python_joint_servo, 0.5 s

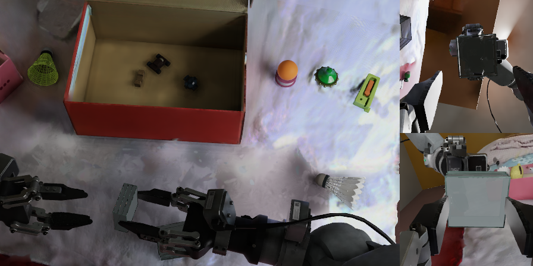R joints 0 43 -92 79 89 44 -55, 346 -4 221, 0 100 0, 97 0 -26, 50. L joints 20 -26 68 -94 -134 30 44, 330 62 222, 20 -98 -5, 26 0 97, 64. Camera 142 -153 975, 41 10 -91, 23 -97 0
right.servo_j([-0.005, 0.755, -1.608, 1.386, 1.548, 0.769, -0.958])
right.gripper.move(0.050)
left.servo_j([0.343, -0.455, 1.193, -1.639, -2.336, 0.524, 0.765])
left.gripper.move(0.064)

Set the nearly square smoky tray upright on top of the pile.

right.servo_j([-0.007, 0.755, -1.606, 1.385, 1.548, 0.768, -0.958])
right.gripper.move(0.039)
left.servo_j([0.331, -0.476, 1.197, -1.654, -2.361, 0.501, 0.725])
